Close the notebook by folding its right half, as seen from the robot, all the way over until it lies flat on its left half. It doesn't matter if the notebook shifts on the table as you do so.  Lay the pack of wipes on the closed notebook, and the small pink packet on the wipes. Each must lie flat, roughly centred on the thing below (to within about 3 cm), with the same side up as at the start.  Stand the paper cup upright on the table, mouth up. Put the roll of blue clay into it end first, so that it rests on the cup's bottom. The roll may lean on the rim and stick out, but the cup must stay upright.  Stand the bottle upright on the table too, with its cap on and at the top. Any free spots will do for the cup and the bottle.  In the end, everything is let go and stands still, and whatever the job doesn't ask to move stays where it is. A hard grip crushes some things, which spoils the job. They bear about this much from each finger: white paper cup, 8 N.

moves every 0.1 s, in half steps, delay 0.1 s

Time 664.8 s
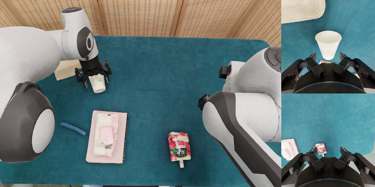C568 R565662297500600500598500481084e561551188 L455706340511592462596500528084e439575268

L501514526502502499481
L498504530501502497486
L496498534501502497489
L494496535
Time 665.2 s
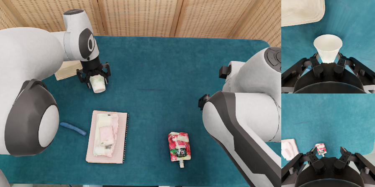C568 R565662297500600500598500481084e561551188 L455709342511592462596500528065e439578271

L496496534
L496496529
L497498524496504498500
L496498519494504499500
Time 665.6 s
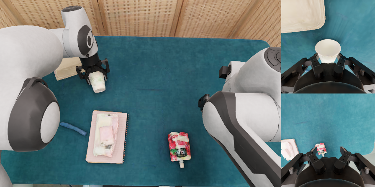C568 R565662297500600500598500481084e561551188 L454709347511593464596499529064e439580272

L498500516494504499500
L499502513494506499500
L498504511494506499500
L497506509496504498500
